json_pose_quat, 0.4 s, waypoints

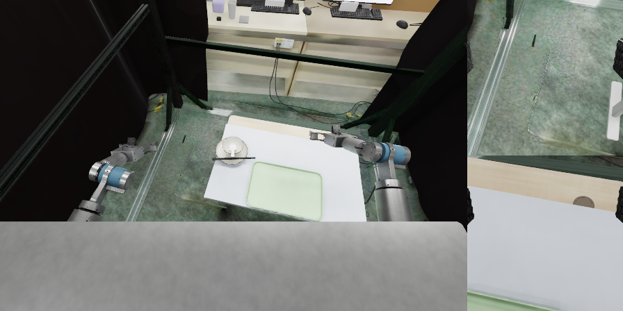R 616 -409 255, 72 0 -70, -1 -100 0, 92. L 578 391 227, 74 1 -67, 1 -100 0, 92. Base. Camera 54 -1 1001, 51 -1 -86, 0 -100 1
{"right": {"position": [0.616, -0.409, 0.255], "rotation": [0.000, 0.921, -0.003, 0.389], "gripper": 0.092}, "left": {"position": [0.578, 0.391, 0.227], "rotation": [0.003, -0.914, -0.002, -0.405], "gripper": 0.092}, "base": [0.000, 0.000, 0.000]}

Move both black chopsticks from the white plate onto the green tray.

{"right": {"rotation": [0.000, 0.921, -0.002, 0.389]}, "base": [0.020, 0.001, 0.035]}
